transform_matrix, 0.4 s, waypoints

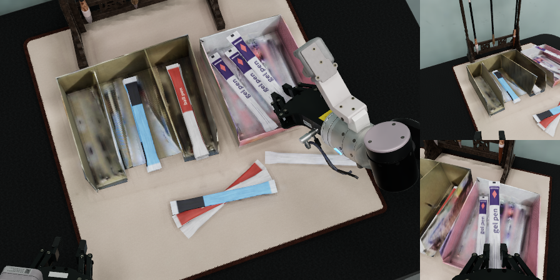R 525 -174 86, 73 27 -63, 35 -94 0, 17. L 364 199 147, 82 -34 -47, -38 -92 0, 28. Camera 179 49 1000, 31 -9 -95, -28 -96 0
right matrix: 0.587 0.353 0.729 0.525 0.224 -0.936 0.273 -0.174 0.778 0.003 -0.628 0.086; gripper: 0.017
left matrix: 0.432 -0.381 0.818 0.364 -0.178 -0.925 -0.337 0.199 0.884 0.000 -0.467 0.147; gripper: 0.028

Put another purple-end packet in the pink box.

right matrix: 0.588 0.345 0.731 0.534 0.219 -0.939 0.267 -0.177 0.779 0.003 -0.627 0.090; gripper: 0.013
left matrix: 0.431 -0.380 0.818 0.364 -0.177 -0.925 -0.336 0.199 0.885 0.000 -0.466 0.147
